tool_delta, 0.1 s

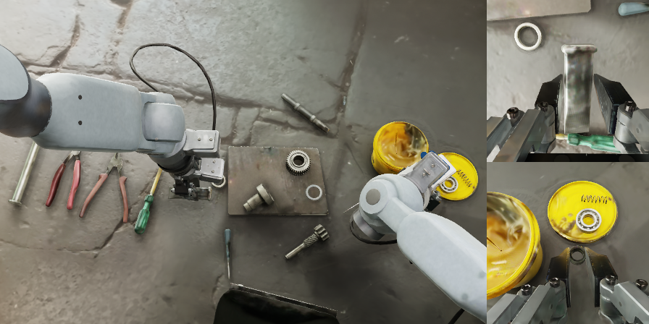R 378 1090 391, 49 78 39, 63 -1 -77, 15. L -97 1108 378, 14 99 -5, -6 -4 -100, 28. Camera 1187, 0 93 37, 100 0 0

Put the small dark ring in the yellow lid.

R527497495504499496485 L491500504500498519472
